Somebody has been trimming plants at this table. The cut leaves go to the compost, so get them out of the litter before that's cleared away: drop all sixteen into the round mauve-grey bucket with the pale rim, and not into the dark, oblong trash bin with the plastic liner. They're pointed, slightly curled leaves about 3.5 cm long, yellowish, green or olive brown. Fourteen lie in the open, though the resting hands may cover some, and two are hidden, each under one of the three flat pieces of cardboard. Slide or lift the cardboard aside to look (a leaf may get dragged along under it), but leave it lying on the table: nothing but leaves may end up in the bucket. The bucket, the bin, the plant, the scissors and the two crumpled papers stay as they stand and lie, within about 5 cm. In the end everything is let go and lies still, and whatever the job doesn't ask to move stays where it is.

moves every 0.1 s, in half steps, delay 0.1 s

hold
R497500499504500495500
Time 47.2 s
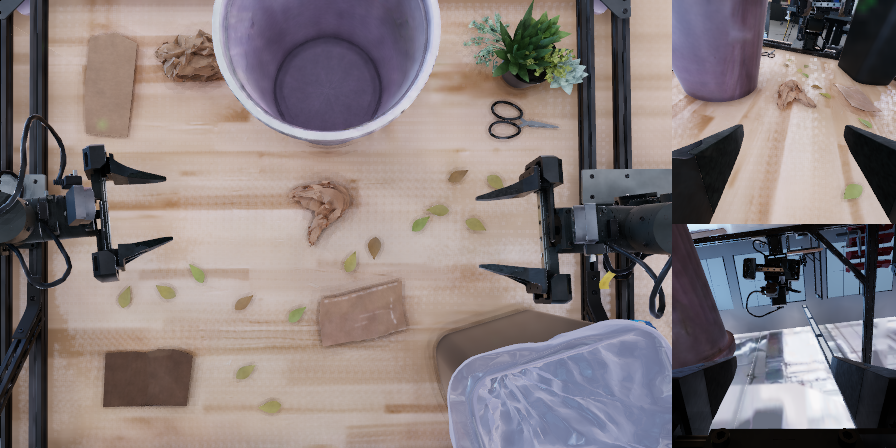C589 R543668254400498496505485401080 L441688259594533506513482402080

R496502498510498489500
R494504499516498485500
R492506498520498480500
R489506498524496475500
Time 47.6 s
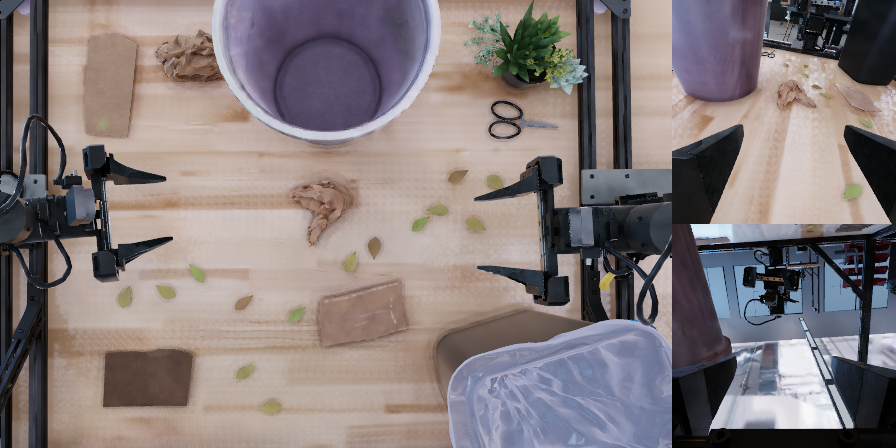C589 R542668253400506494505492400080 L441688259594533506513482402080

R485506495527494471500
R482512497530492469500
R478514495532488465500
R475516494533486462500
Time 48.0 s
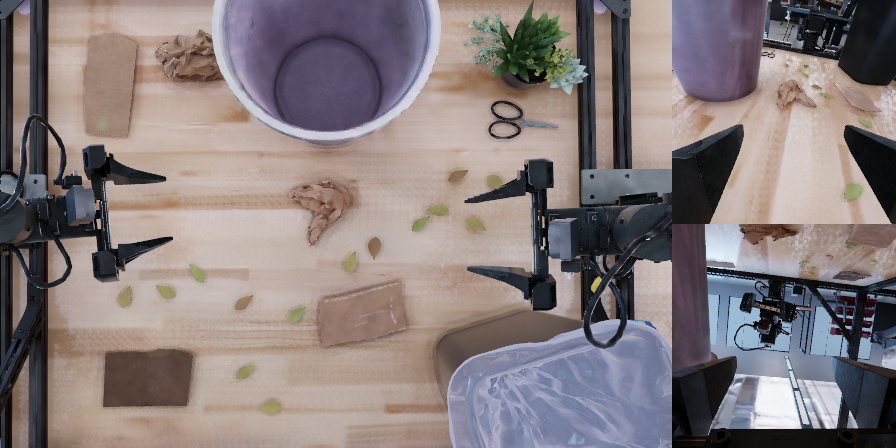C589 R539669253404527493510510401080 L441688259594533506513482402080

R472518494535482461500
R468526494534480460500
R465530494531476456500
R465536494529474456500
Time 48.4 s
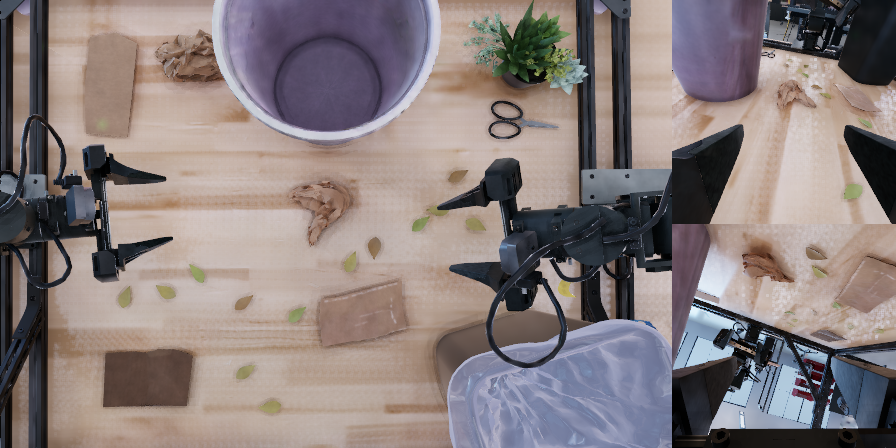C589 R533674252417556491528527408080 L441688259594533506513482402080

R463540495527474457500
R463544495525472458500
R465548496521470458500
R467554497518468460500
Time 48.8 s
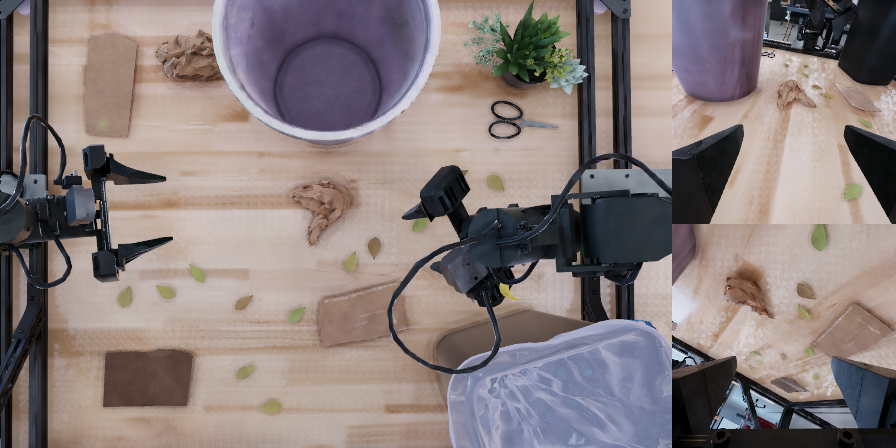C589 R525682251440579489554530421080 L441688259594533506513482402080

R470558498515468460500
R475558497511470462500
R476556499509472466500
R480554498506474468500
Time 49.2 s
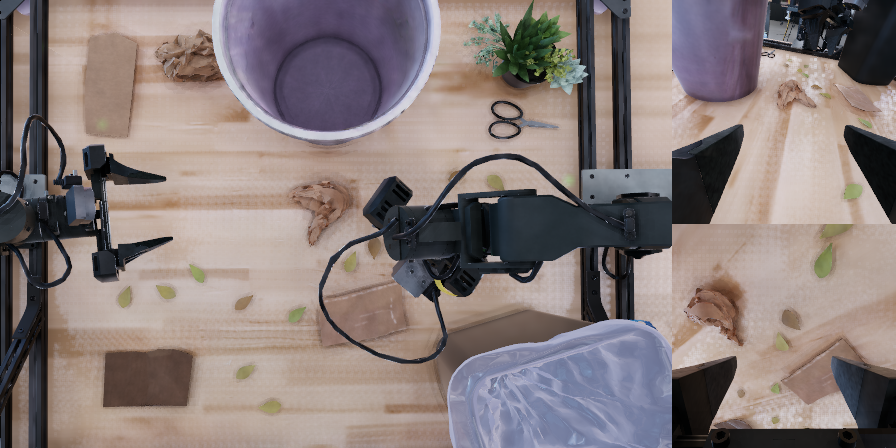C589 R519693250466593487576519438080 L441688259594533506513482402080

R486552500503476472500
R489550498501478476500
R490542499500482478500
R494536499500486481500
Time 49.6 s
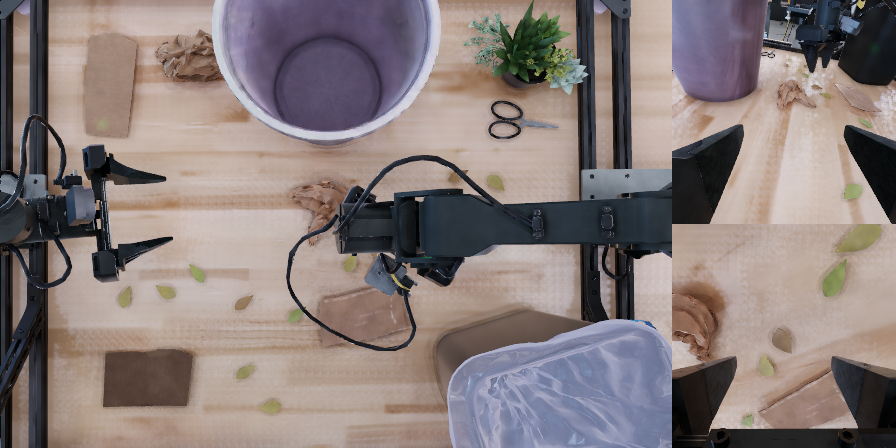C589 R515704250487598485587504451080 L441688259594533506513482402080

R497526499499490487500
R500516500500494493500
R500506500
hold
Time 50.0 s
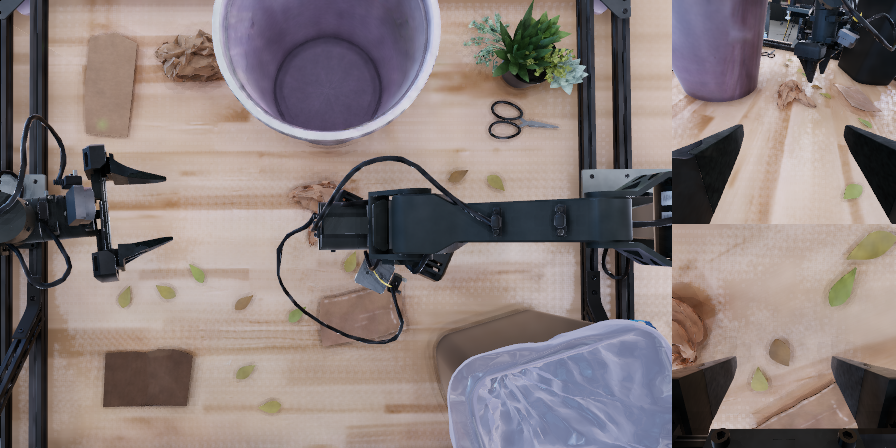C589 R515708249495599484590497456080 L441688259594533506513482402080

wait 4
L502498499
L504494495499502503500
L507488488497504507500
L513478483496506509500
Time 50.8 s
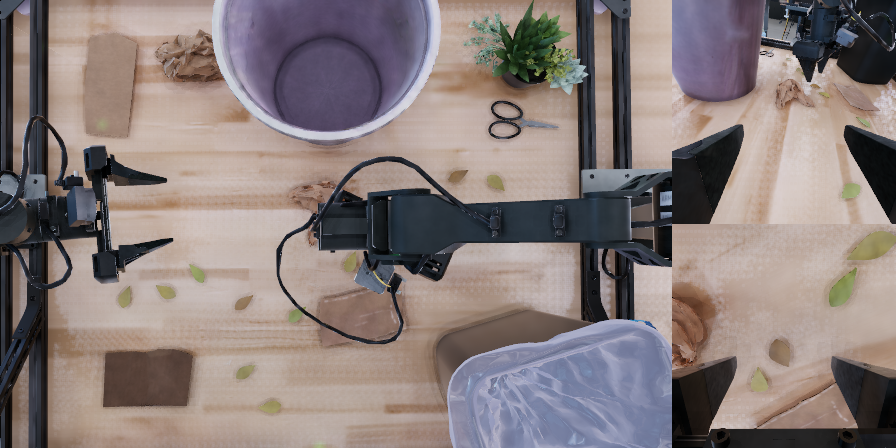C589 R515708249496599484590497456080 L442687258594534505512482402080

L518476477496508512500
L523472473496510517500
L531470466496510519500
L535470459495512522500
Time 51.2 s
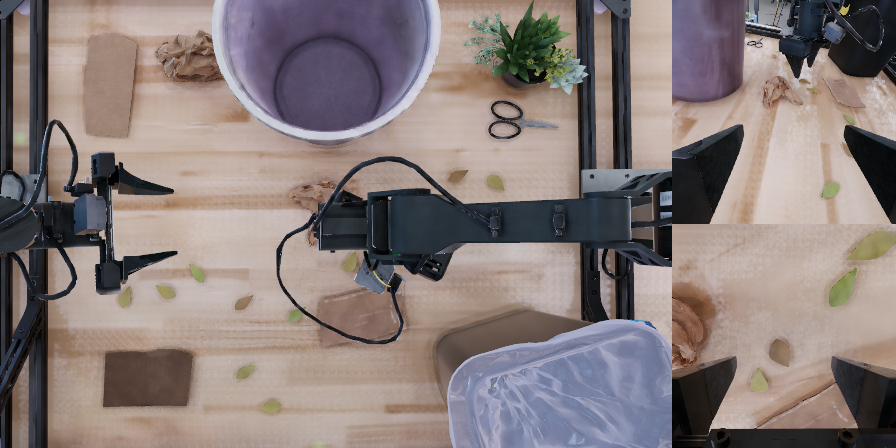C589 R515708249496599484590497456080 L445683253590544499508480402080

L543472452495512522500
L548474446498514523500
L553482438499514524500
L558488430500514526500
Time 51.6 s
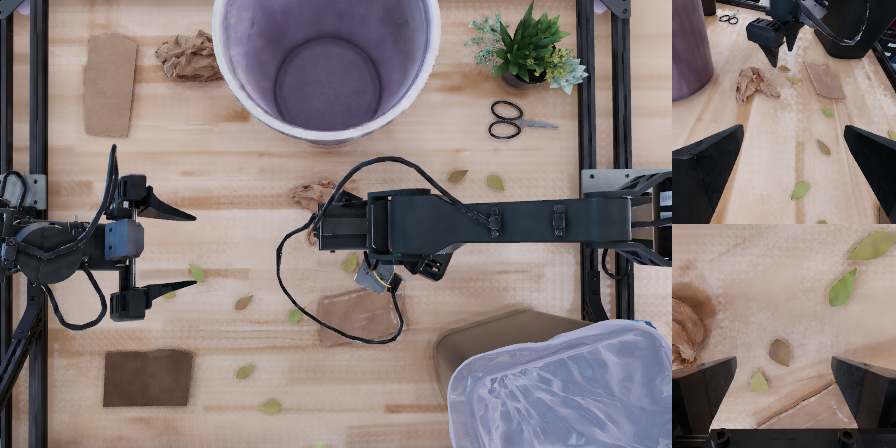C589 R515708249496599484590497456080 L454680243580560490503479402080

L559496422501514528500
L561506416503514527500
L559516410506514527500
L553526405506514527500
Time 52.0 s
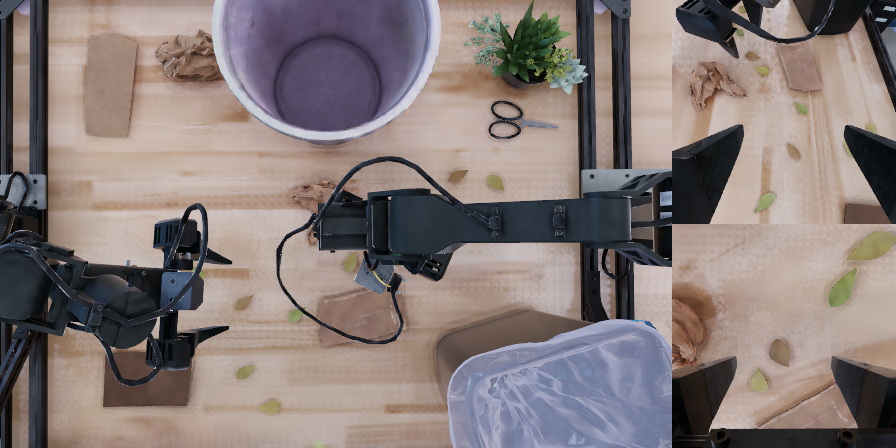C589 R515708249496599484590497456080 L465681228565574484498481402080

L547536402507514526500
L538544400509514525500
L532550401509512522500
L524556407510510520500
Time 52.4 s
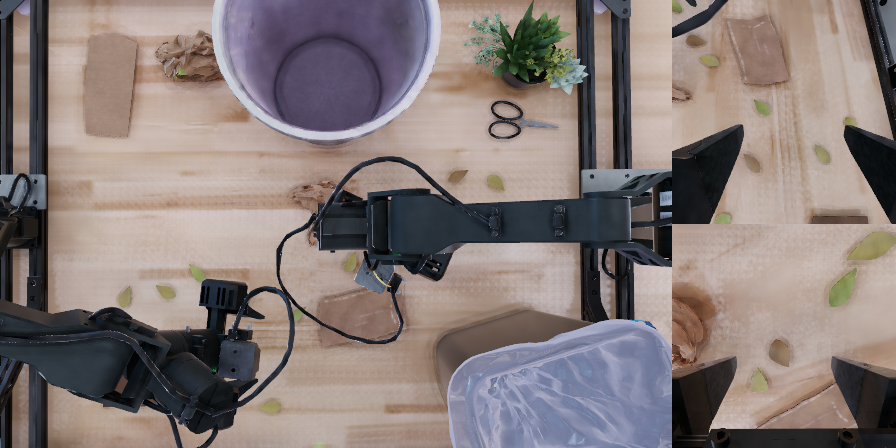C589 R515708249496599484590497456080 L474689208549586483492485401080

L517558411512510519500
L511556420511510517500
L504552429509510514500
L500548441508508512500
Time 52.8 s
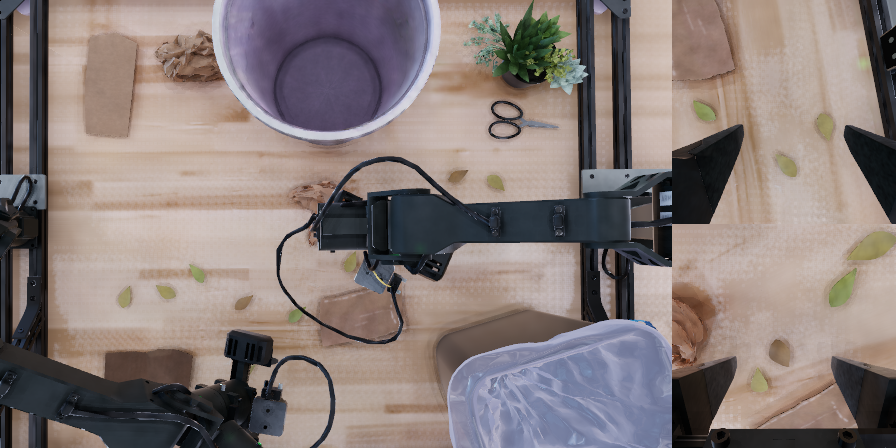C589 R515708249496599484590497456080 L476701192536592487486492401080

L499540453508506509500
L497528466506504506500
L499518479
L501508490
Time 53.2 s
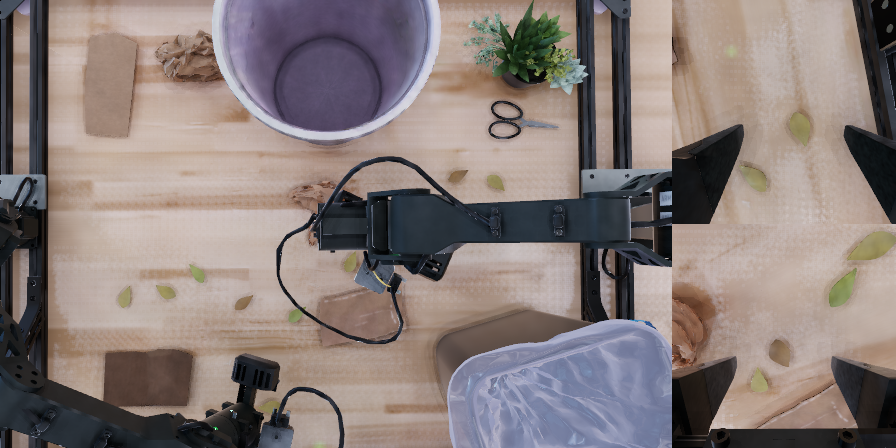C589 R515708249496599484590497456080 L475708184530595490483495402080

L501500497
hold
hold
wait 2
R499502498500500500464 L502502496500500500464
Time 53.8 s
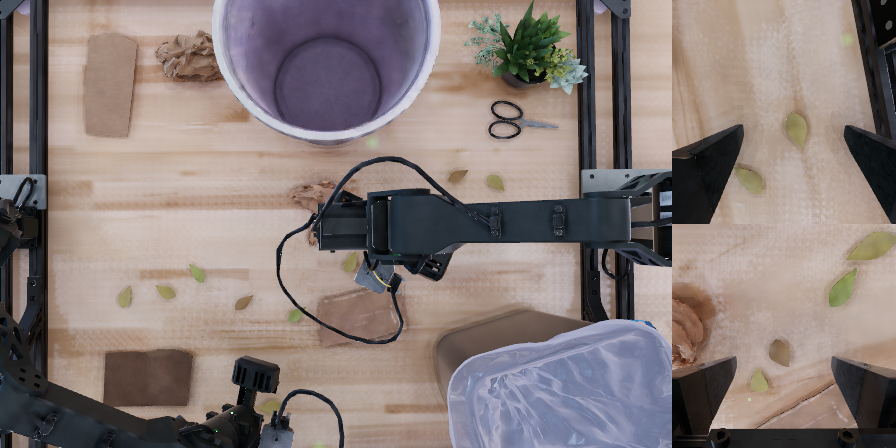C589 R515708249496599484590497456080 L475709183530595490483495402080

R500506500500500500464 L503506498500500500464
R500508500500500500476 L501510497500500500476
R500510500500498500494 L500512496500500500494
R499510498 L500510496
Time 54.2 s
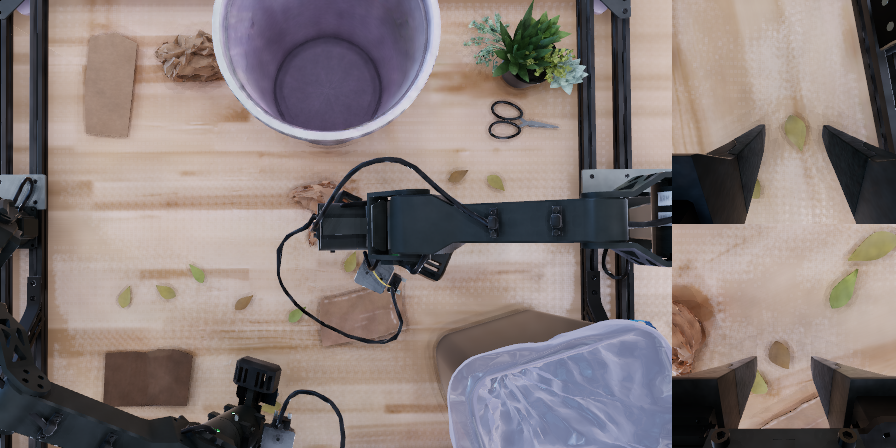C589 R515710249496599484590497456045 L476710183530595490483495402045

R499510498 L500508496
R500510500 L500510496
R500506500 L500510496
R500508500 L501508497
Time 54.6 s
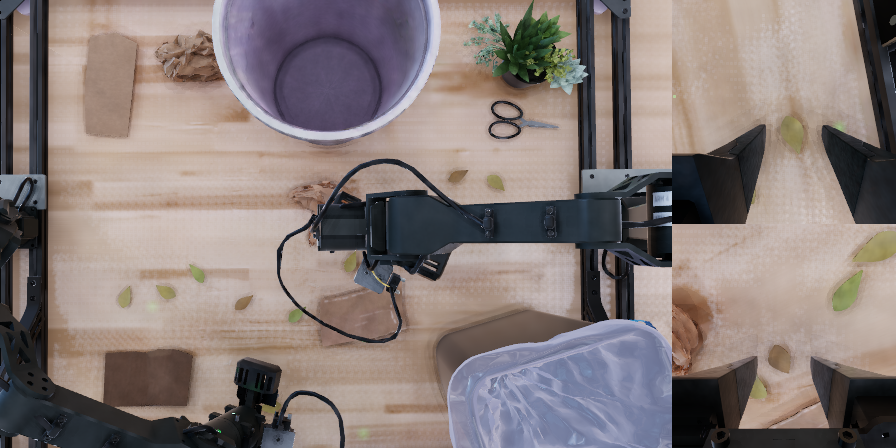C589 R515711249496599484590497457045 L476712182530595490483495402044

R499508498 L500510500
R500510500 L500512500
R500508500 L500510500
R500508500 L500510500
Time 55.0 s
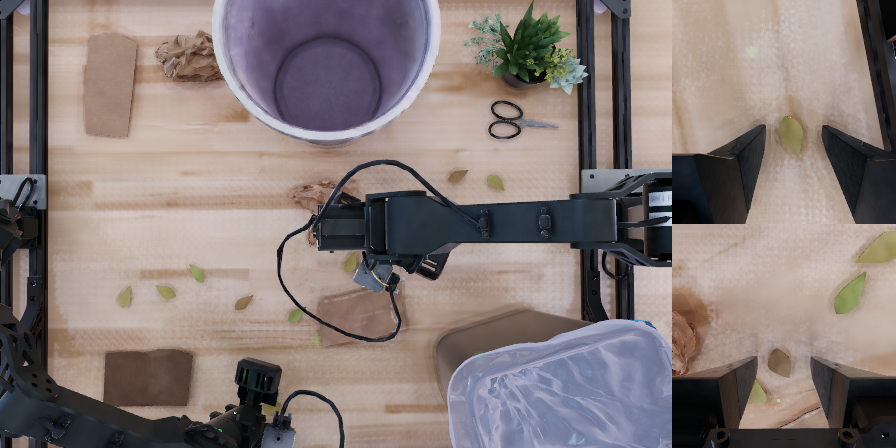C589 R515713249496599484590497457045 L476713182530595490483495402044

R502510499 L500510500
R500510500 L500510500
R500508500 L500510500
R500508500 L498512501
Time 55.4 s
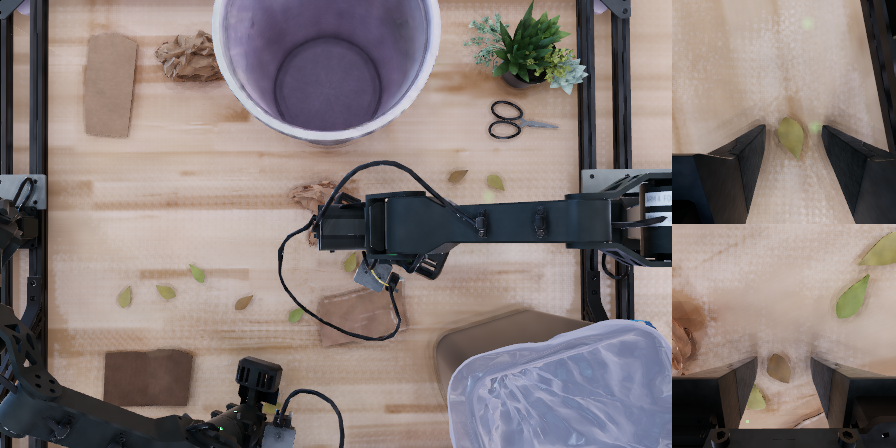C589 R515715249496599484590497457045 L476715181530595490483495402044

R500500500 L500500500
R500500500 L500500500500500500500
hold
hold
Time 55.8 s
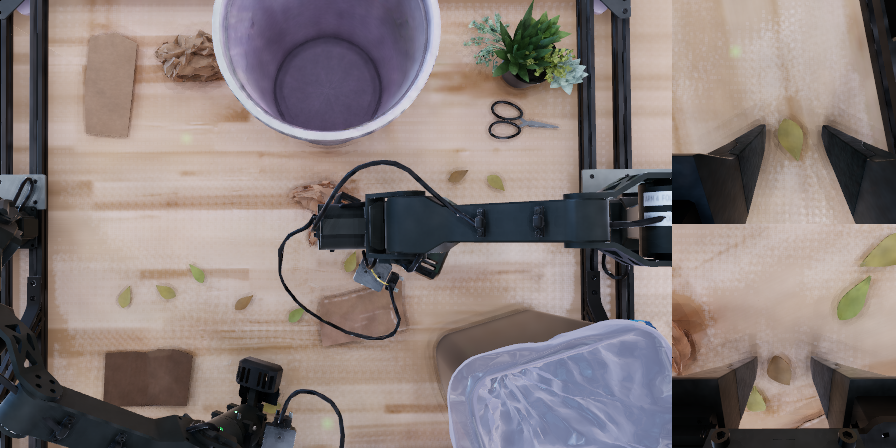C589 R515715249496599484590497457045 L476715181531595490483495402044

L498504501
L498504501
R502504499 L498504501
R500508500
R500500500
R500500500
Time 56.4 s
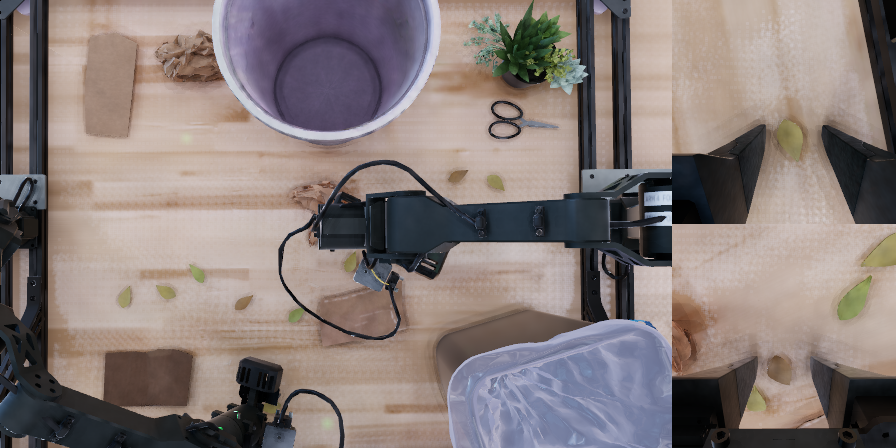C589 R515715249496599484590497457045 L476715181531594489483495402044

hold
R500500500
R500498500
R501496502
hold
R499502498 L497504502
R501504497 L495506503502500503500
R501502497500500500460 L497506502502500503460
R500502500500500500460 L498502501501500502460
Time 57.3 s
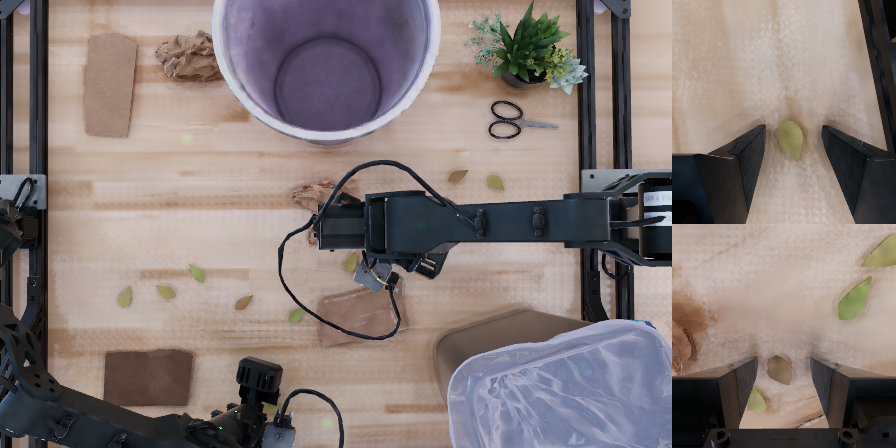C589 R515715249496599484590497457038 L476715181531595489483495402038

R500502500500500500468 L498504501501500502469
R500500500500500500482 L498504501501500502483
R501500502500500500483 L498504501501500502484
R501500502500500500483 L498504501500500500484
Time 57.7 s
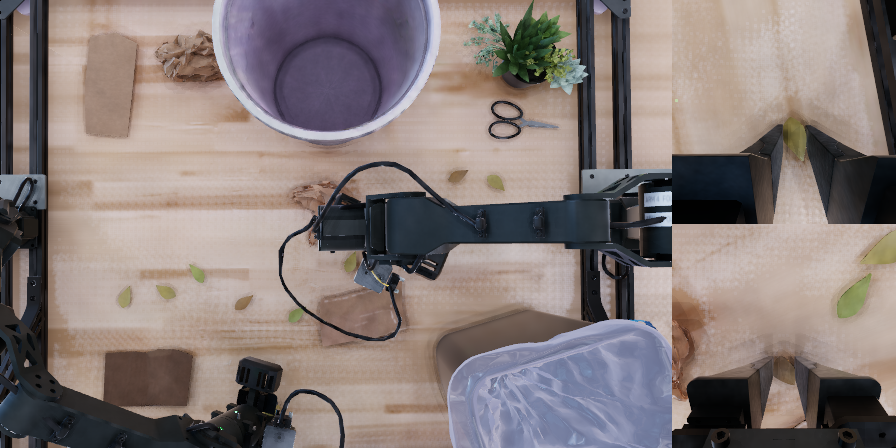C589 R515715249496599484590497457018 L476715181530595490483495402017

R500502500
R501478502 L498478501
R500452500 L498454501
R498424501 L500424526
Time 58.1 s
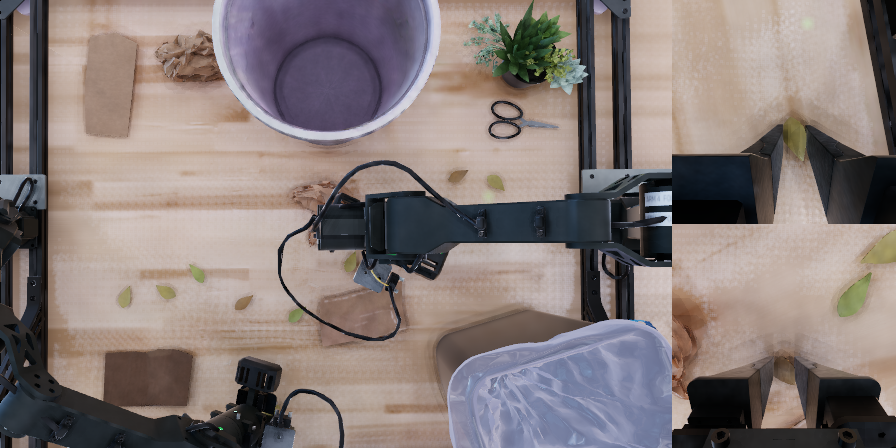C589 R515713249496599484590497457017 L475713182529595490483495402017

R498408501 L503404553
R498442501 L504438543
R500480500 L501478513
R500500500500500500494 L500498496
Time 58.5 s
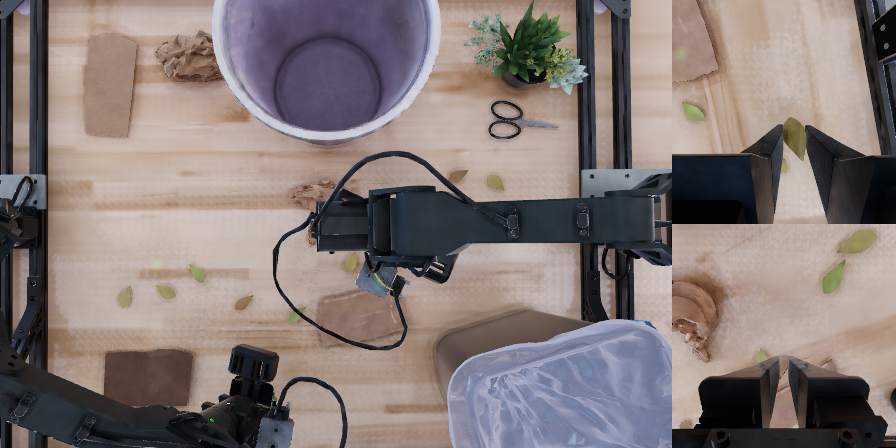C589 R515700249496599484590497457004 L476700189529595490483495402017

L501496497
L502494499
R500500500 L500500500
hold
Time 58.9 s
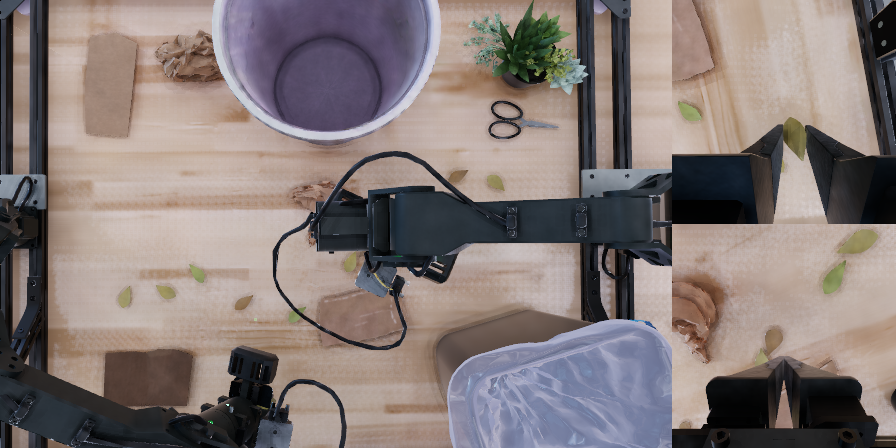C589 R514700249496599484590497457000 L475700188529595490483495402017

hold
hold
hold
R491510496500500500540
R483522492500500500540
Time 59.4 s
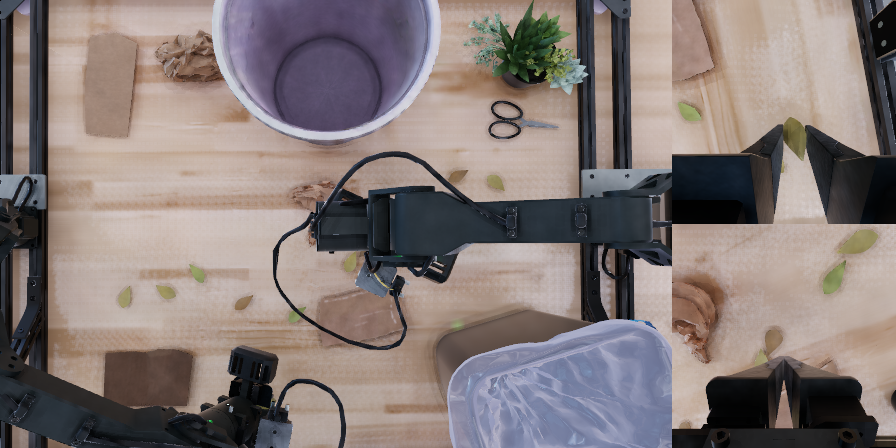C589 R514700249496599484590497457005 L475700188529595490483495402017

R483542492500500500534
R484554494500500500515
R490558495
R491552496
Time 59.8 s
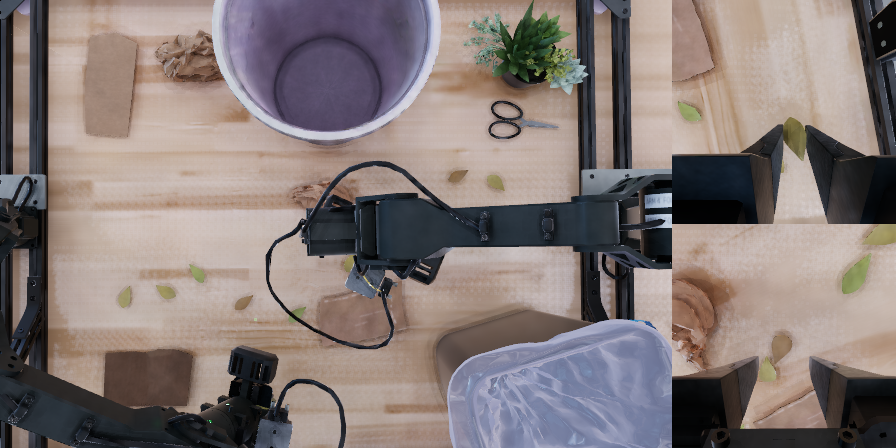C589 R511709248496599484590497457043 L475700188529595490483495402017

R499538498
R500522500
R500510500500500500460
R500504500500500500460
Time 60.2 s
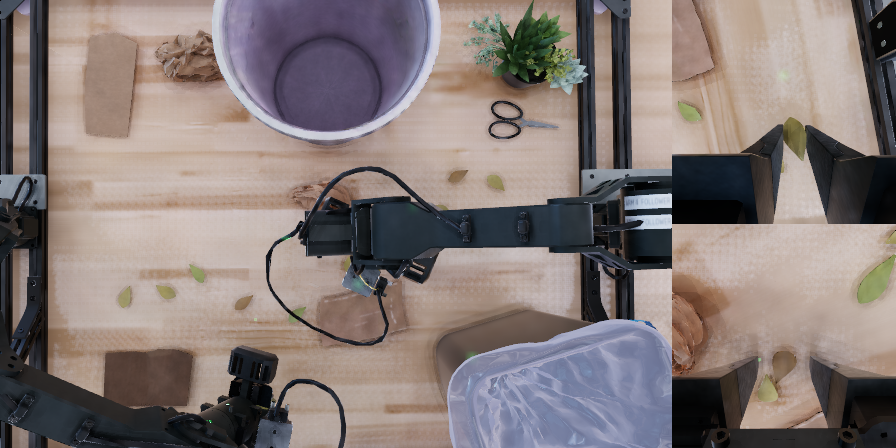C589 R511715248496599484590497457037 L475700188529595490483495402017

R502502499500500500469
R502504499500500500482
R503504501501500497482
R500502500501500497482
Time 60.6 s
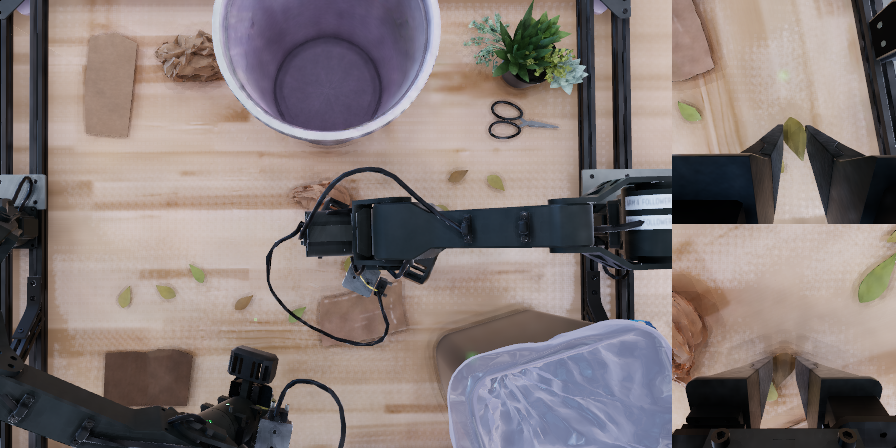C589 R511715247495598483590497457019 L475700188529595490483495402017

R500476500
R501452502
R497424499
R500410500
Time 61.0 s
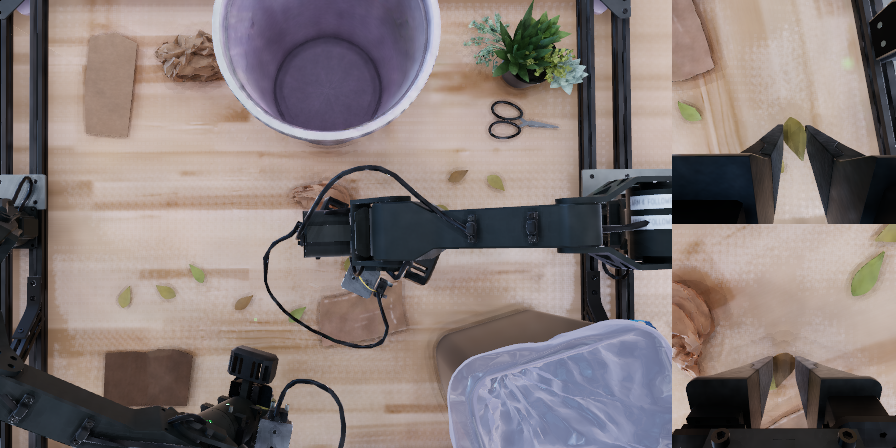C589 R511707248497599484590496457019 L475700188529595490483495402017

R500442500
R500480500
hold
hold
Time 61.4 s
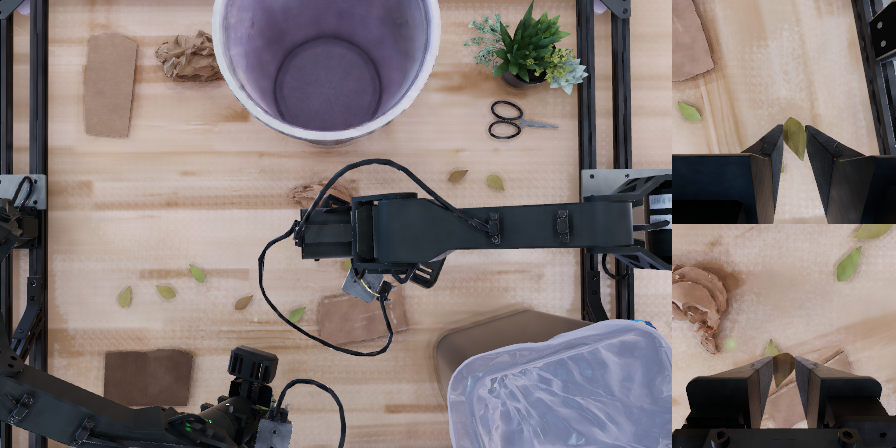C589 R510700248496599484590496457019 L475700188529595490483495402017

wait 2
R498484501499510506490 L502486518501496497490
R499470498498518508490 L503470534501492494490
R498454501496528512490 L506454562502486489490
R497446499494534513490 L507446578503482486490
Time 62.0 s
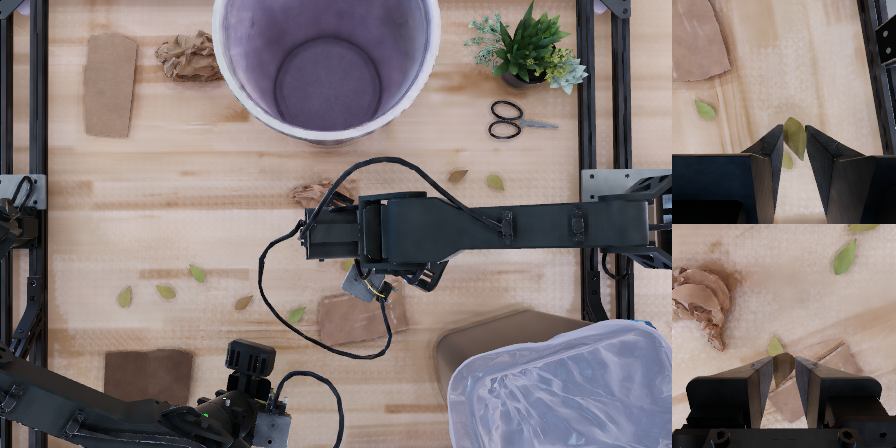C589 R510696248491598484586499450018 L476696193532594491486496401017

R500442500492538514490 L510442591504480483490
R500440500492540514490 L510442593504480483490
R500440500494538513490 L511442595503480482490
R497440502495538515490 L511442595503480482490
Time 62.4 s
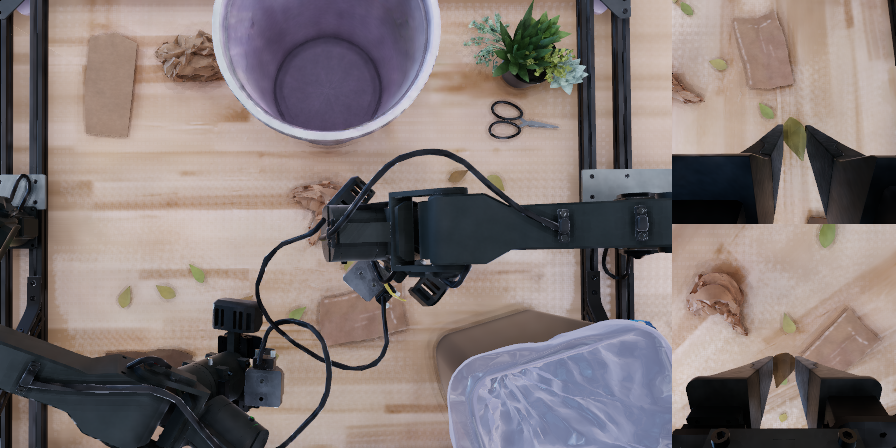C589 R511684248478596484570504429018 L478684210543590498499498400017

R497442507495538515490 L508442594503480482490
R498442508495538515490 L508442594502480485490
R498442515495538515490 L509444592502480485490
R500444522494538516490 L509446589504480483490
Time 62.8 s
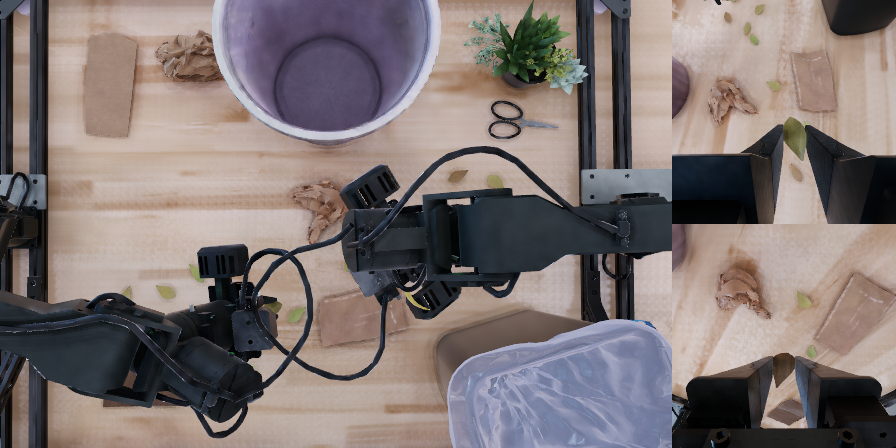C589 R511673250464593489549509413018 L480673229554584506513499401017

R499446529494538516490 L508450583503482486490
R498450534495538515490 L507452578503484486490
R499454539494538513490 L508452576503484486490
R500456540494538513490 L506454569503486486490
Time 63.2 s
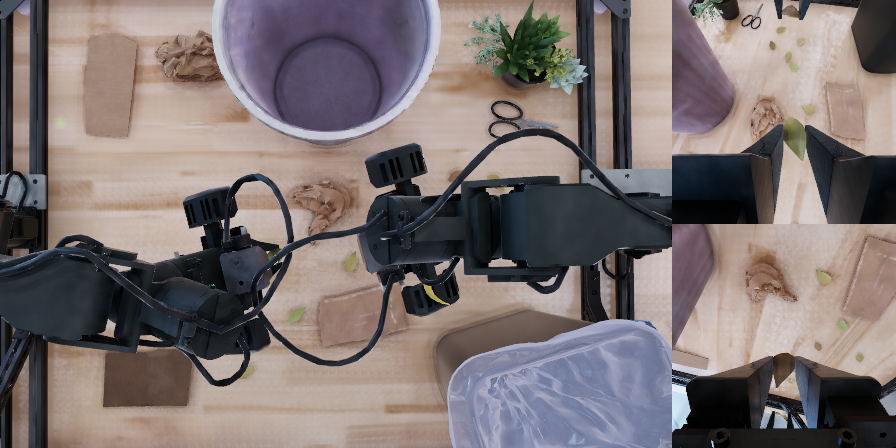C589 R511663255453588497523509403018 L482663245561578515525498403017

R499456543494538516490 L505458568502486489490
R500458545494538516490 L506460565502486489490
R500460545494538516490 L507462560501486490490
R500462548495536515490 L507464560501488490490
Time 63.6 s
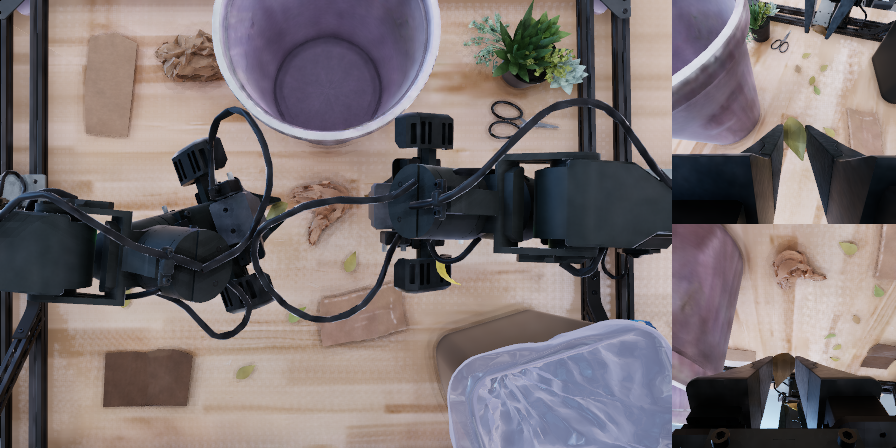C589 R512655264445583507496506400018 L484654259565573522535497406017

R499464550495538515490 L505462556501490490490
R499466550495538515490 L504466554503494493490
R500462557495538515490 L505464556
R501458561494538516490 L506462558
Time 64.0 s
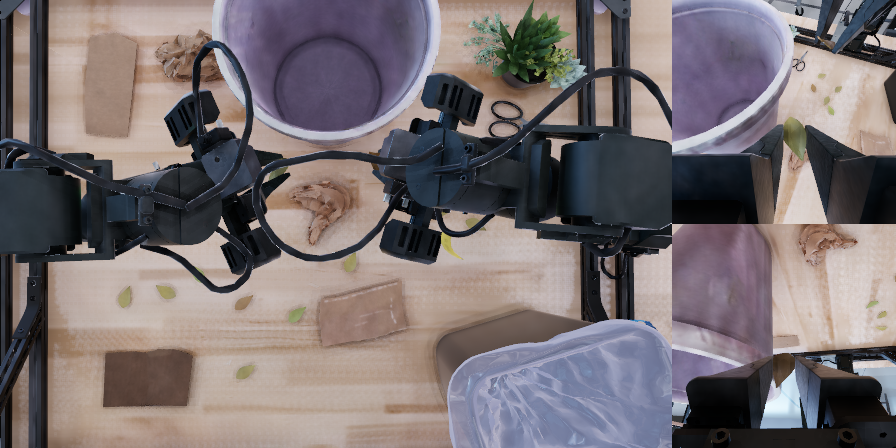C589 R512647275440577522467501406018 L485646272568568527540496408017

R502450577495528510490 L508456576
R501446587497518507490 L509446589
R501440599499508503490 L508438599
R499438600 L508436599
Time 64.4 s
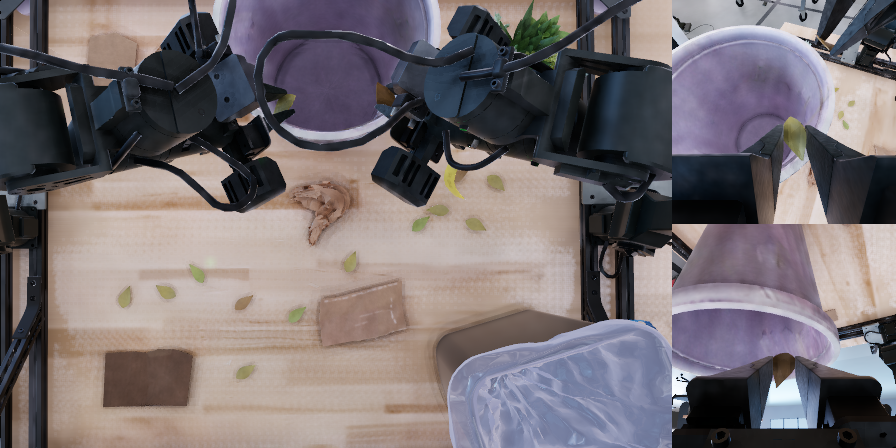C589 R512636292440574529452496412018 L487636289568569526540495409016

R501446587 L508448583
R501458568 L506458569
R500478533498498501515 L504480536500500500516
R499492510500500500515 L500494512500500500516
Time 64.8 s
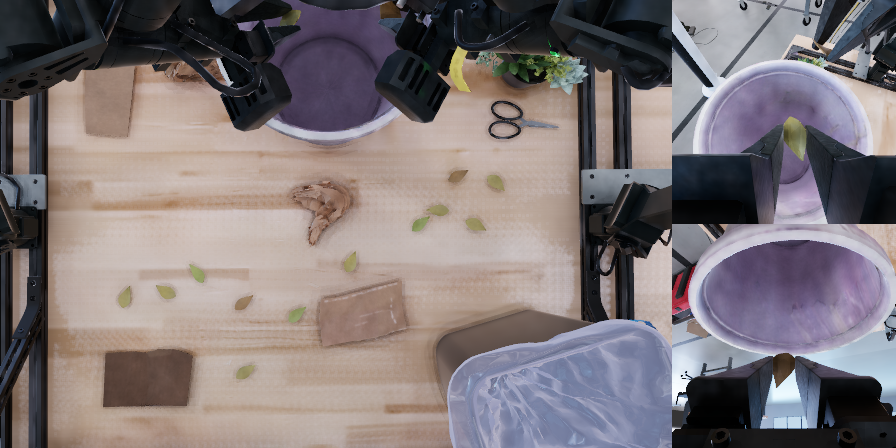C589 R513629305440575529452496412019 L488628302568569526540495409017

R499500498500500500513 L502502499500500500514
hold
hold
hold
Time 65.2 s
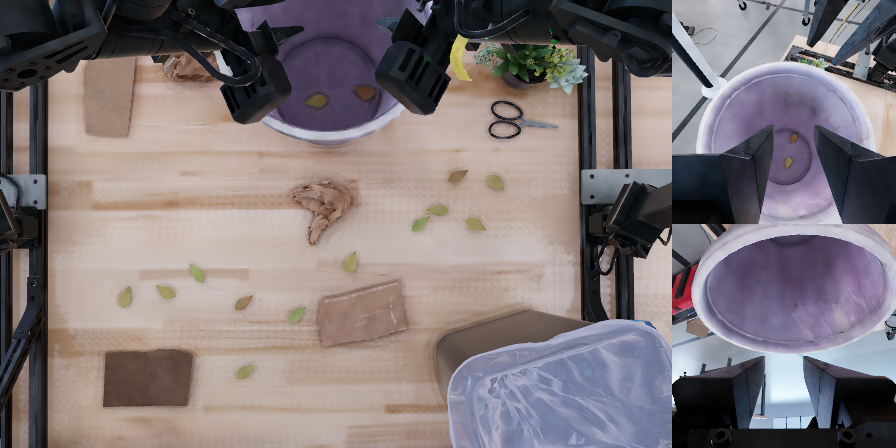C589 R512628306440575529453496412032 L489628303568569525540494408031

hold
R517480470496500505512 L479480475494498494512
R531460445491500513512 L460462452487496491512
R544444424488500519507 L444444434483496487508
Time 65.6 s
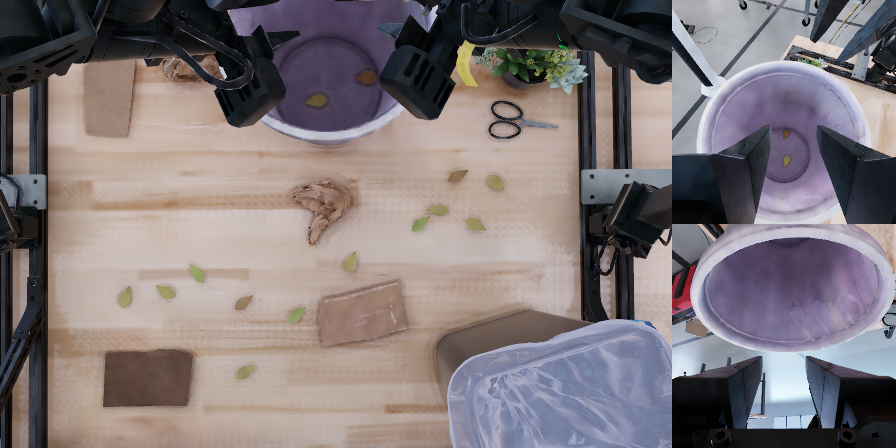C589 R514626303438574528453494412039 L486626300569568525541492409039

R547442418487502520500 L438438428483496485500
R549440417487502520500 L437440426483496485500
R548440415487502520500 L438438425481494486500
R530464450491500513500 L462462455487496491500
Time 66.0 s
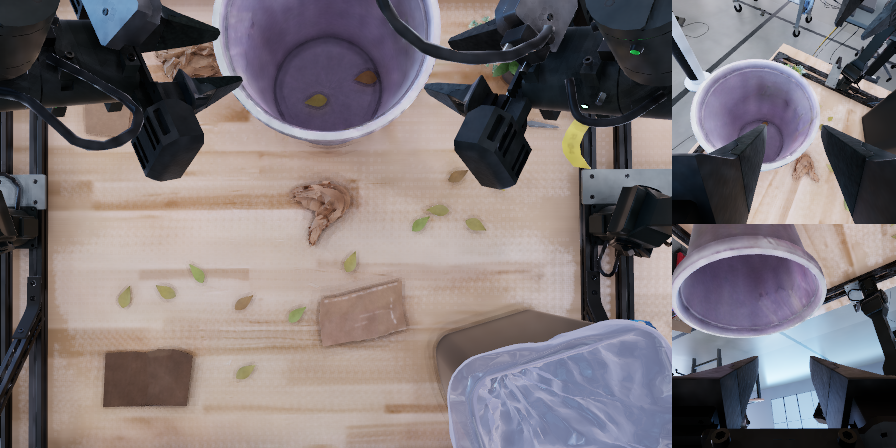C589 R524613284427565522454478414043 L473611284575563519543475413043

R511488484 L486486485
hold
hold
hold
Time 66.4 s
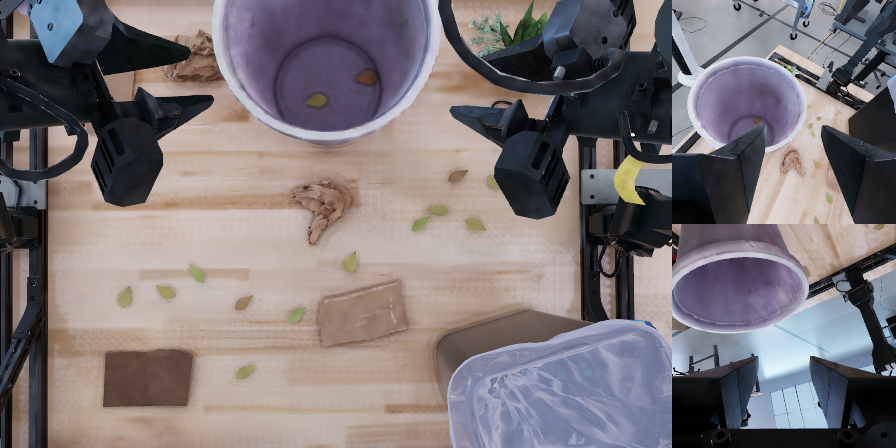C589 R526611282426564521454475414043 L471609282576562519544472414043

hold
R498504501
R497514502496504498500
R494528502492508495500
R494542502490512492500
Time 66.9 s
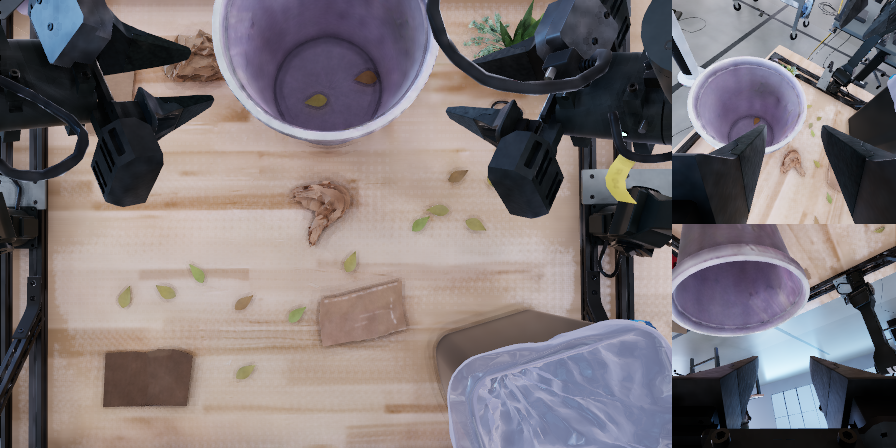C589 R525613282427565521453475415043 L471609282576562519544472414043

R494556502486514490500
R494570502485518488500
R497582499484520486500
R501594497483524485500
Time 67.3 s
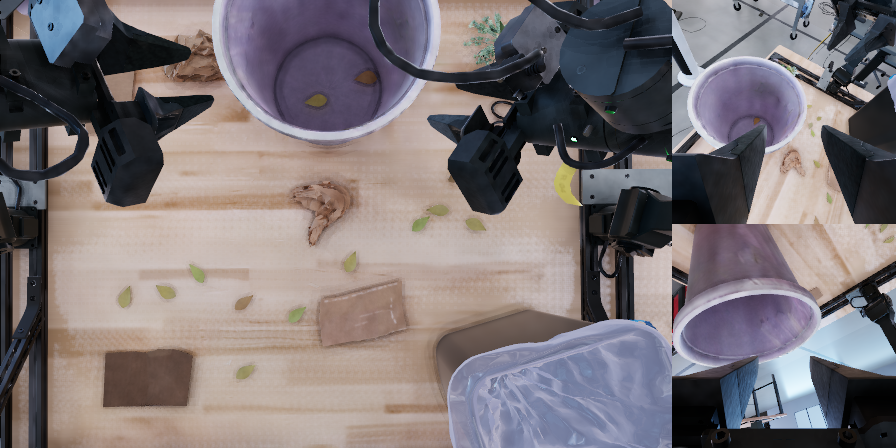C589 R525625282435573522442471424043 L471609282576562519544472414043

R506604498483526485500
R512612497484528482500
R520618494484530482500
R531622492487532483500
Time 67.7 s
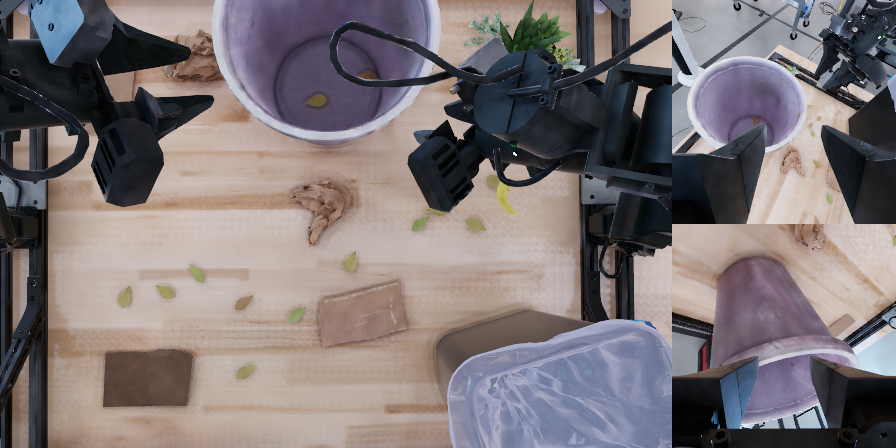C589 R527646280448582524426471439043 L471610282576562519544472414043

R540626491488532481500
R547624492491532482500
R556622491492532484500
R563618491495532484500
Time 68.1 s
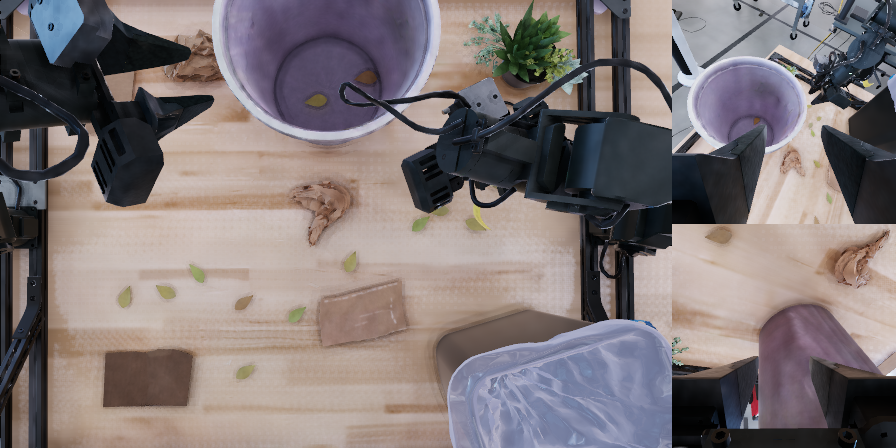C589 R537674277468590528410479462043 L471610282576562519544472414043

R568612492498532485500
R571604493500528486500
R572594494500526486500
R571582495501524487500
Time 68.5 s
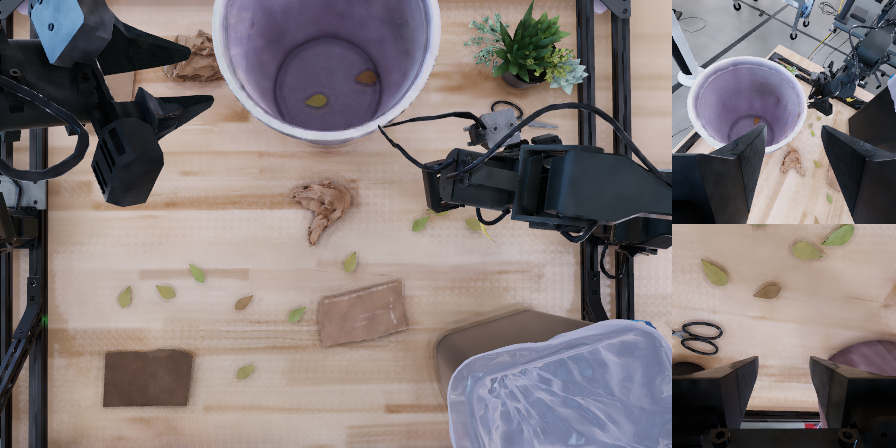C589 R550692275482593532403488479043 L471610282576562519544472414043

R566572496501522490500
R559558496503518493500
R548546498503514493500
R537532498502510496500
